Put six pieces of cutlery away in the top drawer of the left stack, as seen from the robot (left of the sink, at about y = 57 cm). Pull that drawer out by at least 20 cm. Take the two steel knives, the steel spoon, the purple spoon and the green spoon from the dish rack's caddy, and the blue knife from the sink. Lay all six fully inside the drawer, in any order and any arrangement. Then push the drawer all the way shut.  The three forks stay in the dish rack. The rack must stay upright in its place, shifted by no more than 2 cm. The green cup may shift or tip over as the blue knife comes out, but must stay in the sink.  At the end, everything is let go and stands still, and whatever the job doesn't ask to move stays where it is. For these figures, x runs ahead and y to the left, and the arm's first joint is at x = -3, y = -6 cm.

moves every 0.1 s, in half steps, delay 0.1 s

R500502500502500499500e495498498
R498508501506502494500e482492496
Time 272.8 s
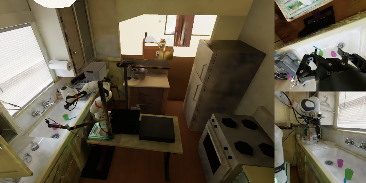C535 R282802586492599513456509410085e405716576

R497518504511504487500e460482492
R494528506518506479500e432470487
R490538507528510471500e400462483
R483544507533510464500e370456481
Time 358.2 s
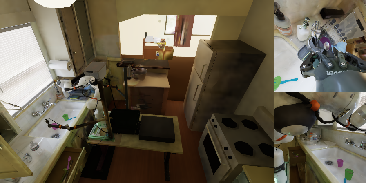C535 R232803710502572570569448551052e350751657

R505498502
R506498503
R506498503
R505498502
R506498503
R506498503
R506498503
R506498503
R506498503
R505500502
R504500500
R504502498
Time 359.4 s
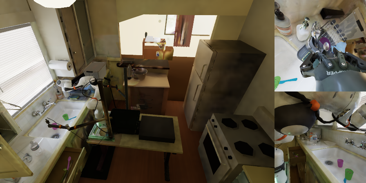C535 R232803711502572570568448551052e350751657

R505502497
R505502497
R505502497
R505502497
R505502497
R505502497
R505502497
R505502497
R508502502491494505500
R510504506485486510500
R514504513476476519500
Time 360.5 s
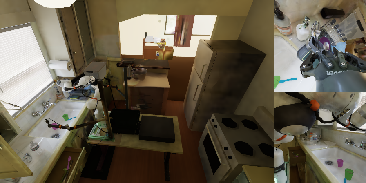C535 R232803711502572569567448553052e352751657

R518508517469468528500
R519516519465464532492
R517524518464462535492
R501538511474470528493
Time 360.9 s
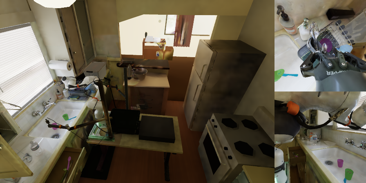C535 R236803717483581556563465569044e364756661

R487548505484480520500
R473552496491488512500
R464548497495492507500
R467538502500496504500
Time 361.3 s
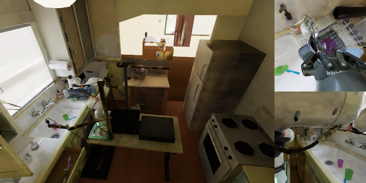C535 R236811719474584547560476577043e370764664

R471528509503498505500
R476514511505498504500
R481506510505498504500
R484500509505498504500
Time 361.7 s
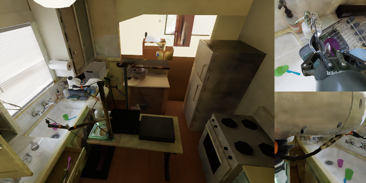C535 R234814719473585546559477577043e369766665

R486498508505498504500
R486500508505498504500
R486500508505498504500
R487500505505498504500
R487500505505498504500
R487500505505498504500
R487500505505498504500
R487500505
R488502504
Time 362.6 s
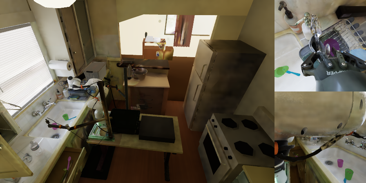C535 R233814720472584547559477577043e369766665

R492504502
R496502500
hold
hold
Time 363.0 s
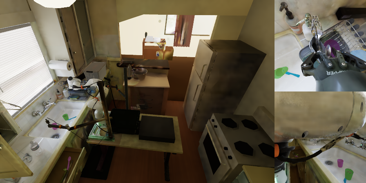C535 R232814720471583547559477577043e369767665

hold
R500500500500502500460
R500500500500502500460
R500500500500502500461
R501500502500502500470
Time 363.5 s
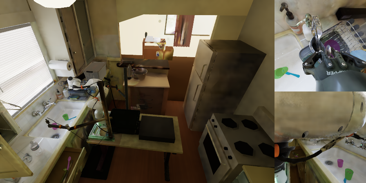C535 R232814720471583547559476577020e369767665

R501500502500502500480
R502500504500502500490
R506500506500502500491
R506500506500502500491
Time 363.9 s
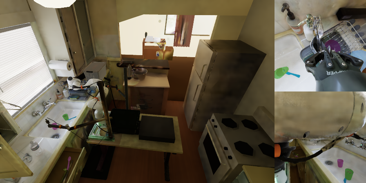C535 R231814719470583547558477578009e368767665

R506500506500502500492
R506498506
R506498506
R506498506
R506498506
R504480507
R501460506
R498430505502502499492
R495406503
R503386485514502492491
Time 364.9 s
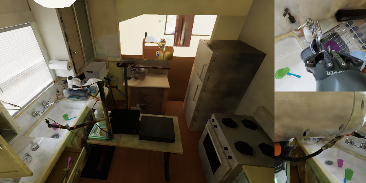C535 R230808720468582548560479577009e368765664

R513376466527500488491
R525374446540500485491
R537380433551502484492
R546406437547504486492e533392451
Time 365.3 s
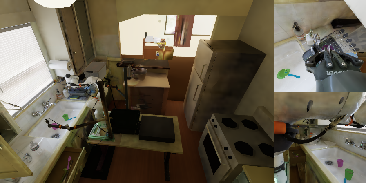C535 R228790715468575558559468574009e368758662

R551432447541506487492e534404452
R549462469527508488492
R542482484518508491492
R535492493511508492492
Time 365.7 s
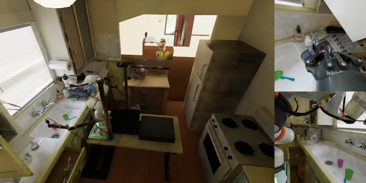C535 R231782709470567568557456569009e370749658

R528496494508506494492
R525498496506506494492
R524498494506506494492
R522498495506506494492
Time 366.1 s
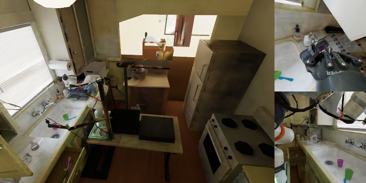C535 R232782710471567569558455568009e371748657

R522498495506506494492
R521496493506506494492
R521496493506506494492
R521496493506506494492
R521496493506506494492
R521496493506506494492
R520496494505504497492
R515496494
R510496497
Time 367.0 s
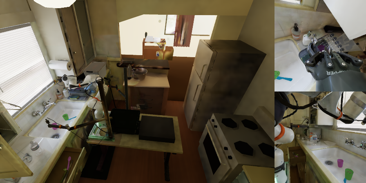C535 R234782709474566571558452566009e371746656

R506496499
R504496498
hold
hold
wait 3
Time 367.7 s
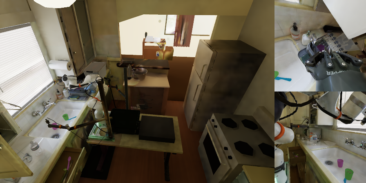C535 R235781709474565571558452565009e372745656

hold
hold
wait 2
R509512461492504498492
R519520422485510497492
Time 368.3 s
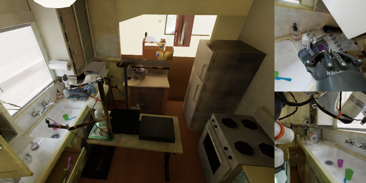C535 R235781708474565571559452565009e372745655

R533532371477516494492
R543538339471520493492
R549540324468522492492
R551540320468522492492
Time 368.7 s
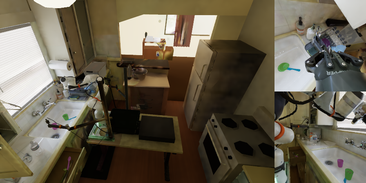C535 R239785691481573565563458566009e372744655

R549540321468522492492
R548538322468524492492
R548538322468524492492
R545536322467524493492
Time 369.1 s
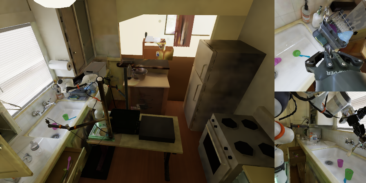C535 R249793660492585553570467563009e370740652

R543534322467522493492
R543534322467522493492
R543534322467520493492
R545534322467520493492
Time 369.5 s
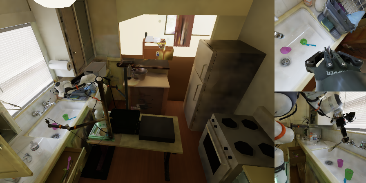C535 R256800633500592539577475559009e366739652

R545538322468516495492
R545540322469514496492
R545544322467510497492
R542548316464508501492e462538523
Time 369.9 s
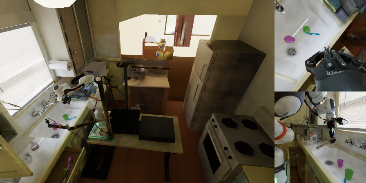C535 R265807608507596527581478554009e361740651

R544552315463506504492e460548526
R545556313462502505492
R548560311461500503492
R551566311461498503492
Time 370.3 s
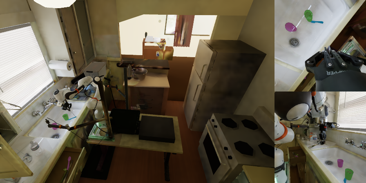C535 R272815587507598518583484553009e357742652

R555568314462494505492
R555570314463492504492e431554515
R556572318464488506492e422550508
R553574319466486509492
